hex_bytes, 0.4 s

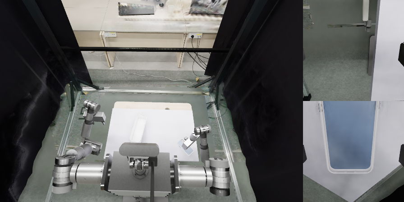R 321 1348 456, 0 100 1, 76 0 65, 80. L -436 1277 619, 1 100 -2, 100 -1 -4, 80. Camera 1419, 1 83 55, 100 -1 0

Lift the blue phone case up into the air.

8427FC99B8007F77F7000800800800800800800000
